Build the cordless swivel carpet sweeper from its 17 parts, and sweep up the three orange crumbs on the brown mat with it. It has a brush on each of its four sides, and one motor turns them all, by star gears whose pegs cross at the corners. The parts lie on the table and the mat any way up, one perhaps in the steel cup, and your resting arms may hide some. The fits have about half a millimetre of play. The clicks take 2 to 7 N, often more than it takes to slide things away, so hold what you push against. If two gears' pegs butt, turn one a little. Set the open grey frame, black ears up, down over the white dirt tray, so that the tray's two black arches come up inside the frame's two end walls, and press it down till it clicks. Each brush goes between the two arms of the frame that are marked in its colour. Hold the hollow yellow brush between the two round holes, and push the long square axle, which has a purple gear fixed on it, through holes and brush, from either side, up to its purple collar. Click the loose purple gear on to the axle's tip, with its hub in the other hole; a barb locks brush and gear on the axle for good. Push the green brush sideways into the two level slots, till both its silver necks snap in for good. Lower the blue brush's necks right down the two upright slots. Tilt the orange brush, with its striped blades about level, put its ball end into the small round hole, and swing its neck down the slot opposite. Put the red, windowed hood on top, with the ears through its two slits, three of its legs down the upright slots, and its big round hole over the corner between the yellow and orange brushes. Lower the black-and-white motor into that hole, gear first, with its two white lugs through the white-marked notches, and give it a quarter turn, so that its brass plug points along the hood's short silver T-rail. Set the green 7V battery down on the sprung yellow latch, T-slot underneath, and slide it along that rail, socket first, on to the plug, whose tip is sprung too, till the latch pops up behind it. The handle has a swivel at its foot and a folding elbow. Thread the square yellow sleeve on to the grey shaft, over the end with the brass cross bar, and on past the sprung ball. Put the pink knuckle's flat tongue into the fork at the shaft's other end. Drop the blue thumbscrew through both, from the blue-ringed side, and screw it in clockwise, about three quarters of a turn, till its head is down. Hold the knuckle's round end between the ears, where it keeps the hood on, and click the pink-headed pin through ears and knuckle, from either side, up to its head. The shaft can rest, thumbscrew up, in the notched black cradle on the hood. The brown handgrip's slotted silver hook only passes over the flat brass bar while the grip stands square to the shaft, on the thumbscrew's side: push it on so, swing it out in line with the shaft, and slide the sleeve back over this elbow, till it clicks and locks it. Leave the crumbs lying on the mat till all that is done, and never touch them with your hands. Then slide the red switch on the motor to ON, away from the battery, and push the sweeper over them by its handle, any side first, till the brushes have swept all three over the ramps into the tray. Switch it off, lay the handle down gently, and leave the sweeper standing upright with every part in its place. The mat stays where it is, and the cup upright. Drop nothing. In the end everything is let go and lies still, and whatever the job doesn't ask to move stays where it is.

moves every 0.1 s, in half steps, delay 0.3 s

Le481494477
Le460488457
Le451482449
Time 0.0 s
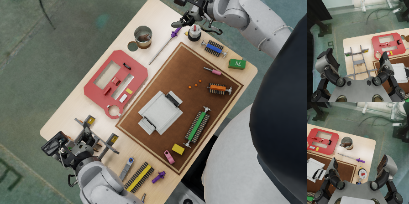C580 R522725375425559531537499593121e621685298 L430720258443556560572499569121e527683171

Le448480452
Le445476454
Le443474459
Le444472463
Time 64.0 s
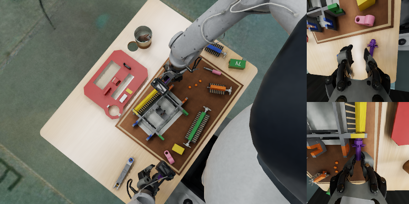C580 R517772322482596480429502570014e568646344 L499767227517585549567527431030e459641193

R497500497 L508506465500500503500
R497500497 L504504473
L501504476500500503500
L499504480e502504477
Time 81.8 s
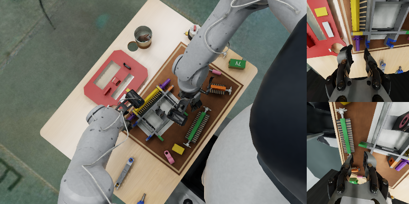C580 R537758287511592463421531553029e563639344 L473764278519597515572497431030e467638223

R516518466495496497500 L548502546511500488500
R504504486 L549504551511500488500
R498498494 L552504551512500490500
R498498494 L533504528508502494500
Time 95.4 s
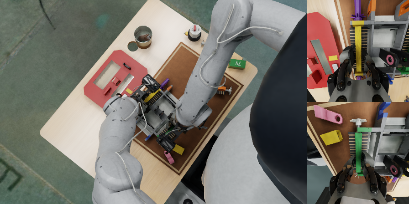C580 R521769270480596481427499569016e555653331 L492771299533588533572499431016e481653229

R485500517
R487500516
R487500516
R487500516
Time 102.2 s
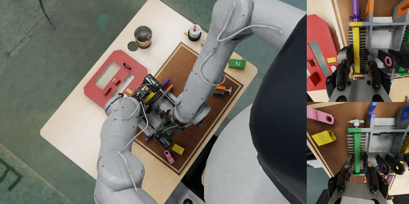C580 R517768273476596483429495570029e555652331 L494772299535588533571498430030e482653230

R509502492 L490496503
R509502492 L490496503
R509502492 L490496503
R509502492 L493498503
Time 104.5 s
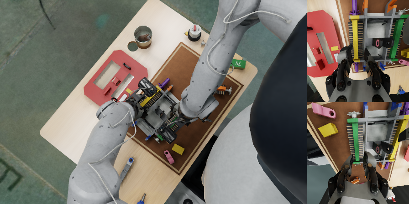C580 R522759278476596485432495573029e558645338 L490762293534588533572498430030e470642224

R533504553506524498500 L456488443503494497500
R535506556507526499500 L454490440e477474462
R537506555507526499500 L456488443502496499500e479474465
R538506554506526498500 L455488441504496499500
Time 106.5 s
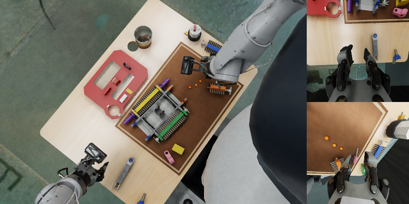C580 R555762335488594531518472594033e597644352 L452751238536582545580498440030e454626188

R519502533506514501500
R516502526504512499500
R516502526503512500500
R516502529503512500500
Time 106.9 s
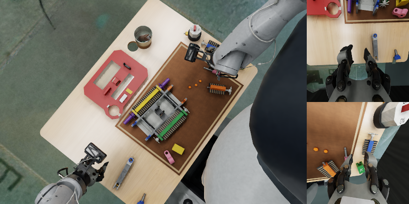C580 R561763345494593536533467589033e602644352 L452751238536582545580498440030e454626188

R513502523503510500500
R508502519503508500500
R508502516503506500500
R507502515503506500500
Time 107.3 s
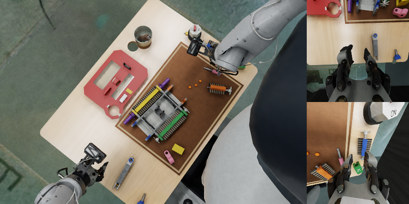C580 R564763349497592538539466585033e605644352 L452751238536582545580498440030e454626187

R509502514502506499500
R509502514502506499500
R506500511
R502500506
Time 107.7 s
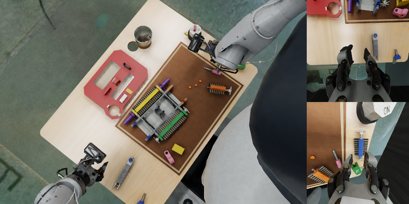C580 R566764352499592540543465583033e606644351 L452751239536582545580498440030e454626187

hold
hold
hold
R499514508502502499500
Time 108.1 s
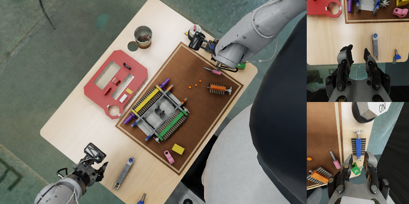C580 R567764354500592540545464582033e606644351 L452751239536582545580498440030e454626187

R500526513
R499528508
R501518504
R498514504
R498514504
R498514504
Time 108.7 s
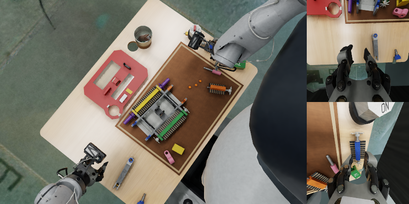C580 R567768356501591541545463581033e605647351 L452751239536582545580498440030e454626187

R500514503
R498514504
R500514503
R498508501500500500466
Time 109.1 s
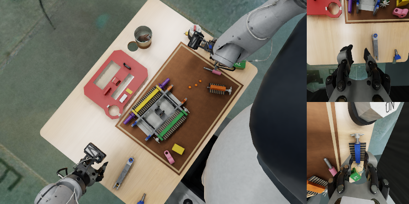C580 R567770357501591541545463581033e604648350 L452751239536582545580498440030e454626187

R499504498500500500466
R499502498500500500480
R499502498500500500485
R499502498500500500485
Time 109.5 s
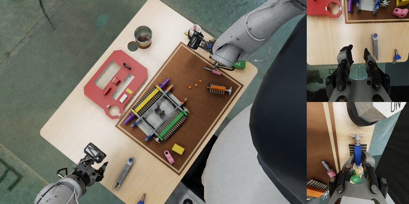C580 R567772358501591541545463581018e603649350 L452751239536582545580498440030e454626187

R499502498500500500485
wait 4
R500468497
R500436497
R489412496
R481402490500502503490
R464432468498502507490
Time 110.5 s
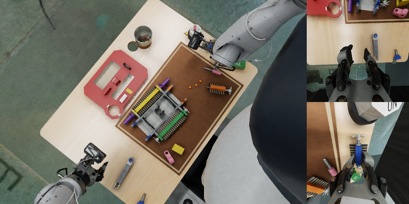C580 R567769357502591541545463581016e604647350 L452751239536582545580498440030e454626187

R452464457496504508490
R455484451495504507490
R452488451497504505490
R450490451501504504490e335444510
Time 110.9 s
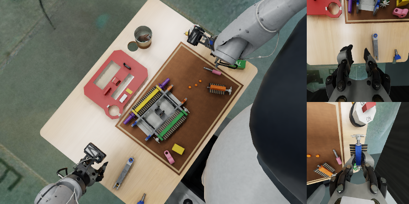C580 R563754353501592540547464581016e607638353 L452751239536582545580498440030e454626187

R438484452507500505490e335452500
R452484469507498502490e380464492
R451484465504498505490e415482487
R447488453499500506490
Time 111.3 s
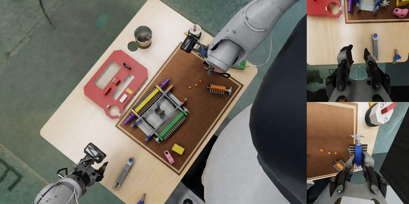C580 R557753343499594534552472580016e596636355 L452751239536582545580498440030e454626187

R446492443495500507490
R462494459
R466496461498502504490e456498484
R458494452497504505490e450502479
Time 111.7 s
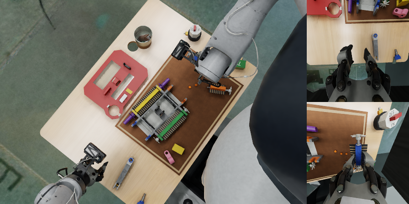C580 R546751334496593535555472579016e577632352 L452751239536582545580498440030e454626187

R443490446497500505490
R460492463498500504490
R463496461497502505490
R458496452497504505490e453498474
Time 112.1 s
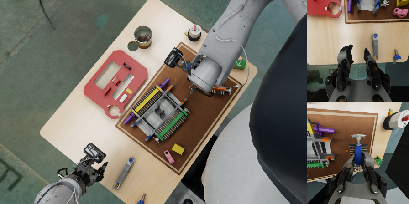C580 R539750325495594533558476578016e569633349 L452751239536582545580498440030e454626187

R448492442495502507490e441496465
R460492463
R461492465498502504490
R455492454497504505490e455496467
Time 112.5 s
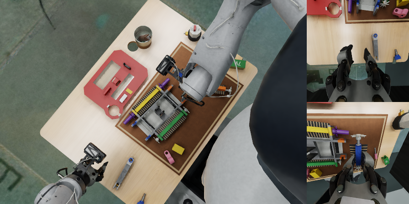C580 R532749317493595531561479577016e563635346 L452751239536582545580498440030e454626187

R446494440495504507490e442490457
R460492463
R458492464499500506490
R455492454498502507490e457488460
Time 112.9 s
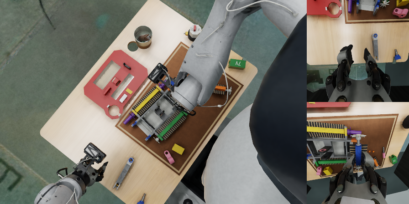C580 R523748307491595528563484576016e554634340 L452751239536582545580498440030e454626187

R449492444495504507490e448484449
R461492465
R459492466499500506490
R455492454498502507490e461486452
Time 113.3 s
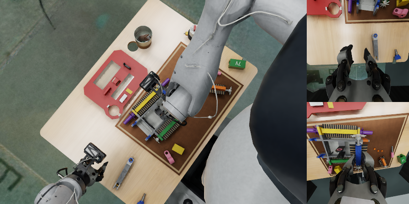C580 R515747298488596526566488574016e546633333 L452751239536582545580498440030e454626187

R449492441495504507490e454480440
R460492463
R461492465499500506490
R455492454498502504490
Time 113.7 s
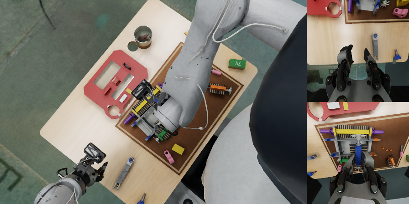C580 R507746289485596524568492573016e540632325 L452751239536582545580498440030e454626187

R449492441497504505490e472496446
R466494458497502505490e478490456
R464498462499500506490
R456504458498504504490
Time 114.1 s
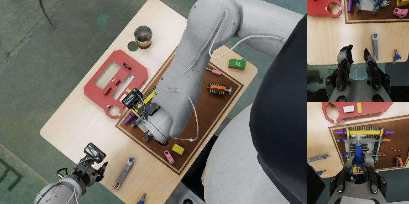C580 R498744281483596523570495571016e535631317 L452751239536582545580498440030e454626187

R459506453497502505490
R479526471
R491542486
R499544493
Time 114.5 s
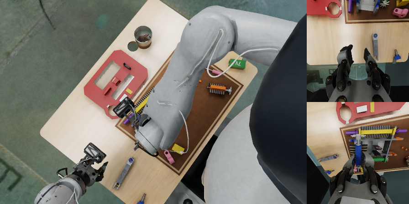C580 R491744273480595522572498570016e532632309 L452751239536582545580498440030e454626187

R498534494
R498528494500502500490
R497516497
R500514497e507518502
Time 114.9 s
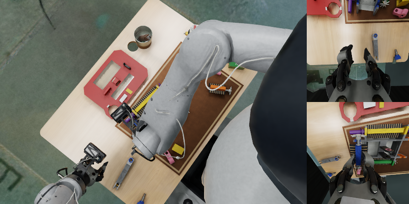C580 R488751269479595521572500570016e531638304 L452751239536582545580498440030e454626187

R500514500e508520504
R506516501
R503516500
R501516502
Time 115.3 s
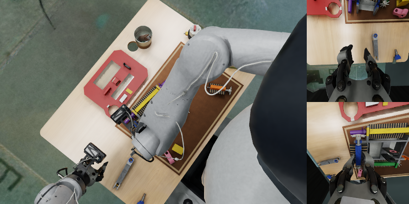C580 R487754269478595522572500570016e532641302 L452751239536582545580498440030e454626187

R501516502
R500508500
hold
hold
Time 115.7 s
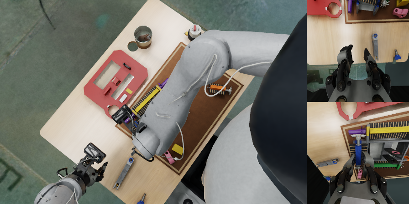C580 R488757269479595522572500569016e533644301 L452751239536582545580498440030e454626187

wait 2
R503508497500496500490
R506514495500492503490
R506518495
R506518498
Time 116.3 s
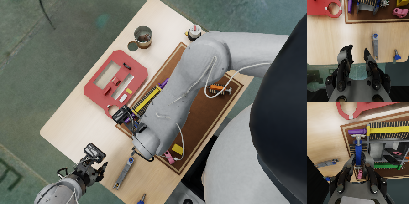C580 R488758269479595522572500569016e533645301 L452751239536582545580498440030e454626187

R503512497499500498490
R506508495496500495490
R505510496491500489490e506510508
R500516500485500484490e505510506
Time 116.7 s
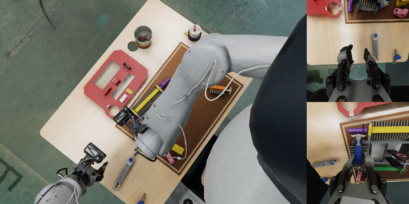C580 R488762268477595521570501572016e534647300 L452751239536582545580498440030e454626187

R497518505490504490490
R496518508
R500514500
R500512500
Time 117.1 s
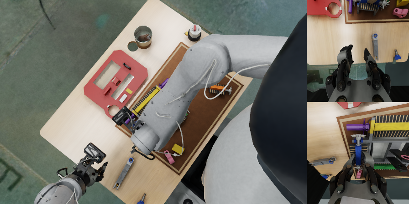C580 R489764267485598513570501572016e534648300 L452751239536582545580498440030e454626187

R500512500
R503514500
R503516500
R504520502
